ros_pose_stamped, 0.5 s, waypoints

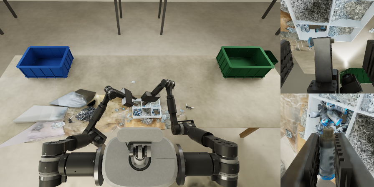R 542 -39 131, -13 51 -85, 25 -81 -52, 11. L 538 30 174, 11 -67 -74, 99 15 0, 56. Camera -146 1 1275, 57 -1 -82, 0 -100 1
right_pose: {position: {x: 0.5416, y: -0.0393, z: 0.1308}, orientation: {x: -0.952, y: -0.140, z: 0.026, w: 0.271}}
right_gripper: {position: 0.0112}
left_pose: {position: {x: 0.5385, y: 0.0304, z: 0.1741}, orientation: {x: 0.608, y: 0.707, z: -0.234, w: 0.276}}
left_gripper: {position: 0.0564}

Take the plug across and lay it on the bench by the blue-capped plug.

right_pose: {position: {x: 0.5417, y: -0.0272, z: 0.1346}, orientation: {x: -0.950, y: -0.089, z: 0.026, w: 0.297}}
right_gripper: {position: 0.0002}
left_pose: {position: {x: 0.5382, y: 0.0058, z: 0.1575}, orientation: {x: 0.597, y: 0.708, z: -0.244, w: 0.287}}
left_gripper: {position: 0.0550}
